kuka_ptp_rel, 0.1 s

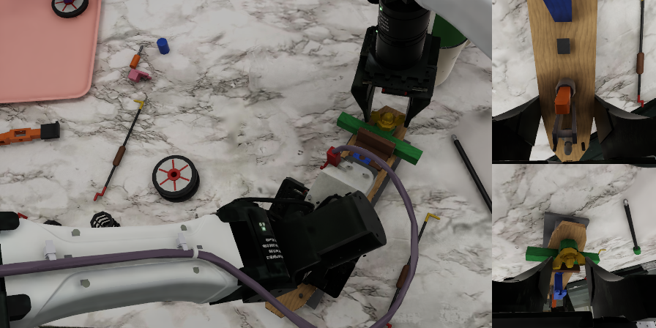R joints 24 127 112 -78 8 37, 359 -159 91, -2 -14 -99, -24 -96 14, 48. L joints -71 103 60 -18 -19 -34, 172 -53 44, 46 -33 -82, -52 -85 5, 70. Camera 1 -1 697, 41 6 -91, 4 -100 -5

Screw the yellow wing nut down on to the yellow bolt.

R: PTP_REL {A1 0.35, A2 0.53, A3 0.95, A4 -0.38, A5 -0.04, A6 0.03}
R: GRIP(17.4)
L: PTP_REL {A1 0.04, A2 -0.24, A3 -0.28, A4 -0.04, A5 -0.13, A6 -0.24}
L: GRIP(56.6)
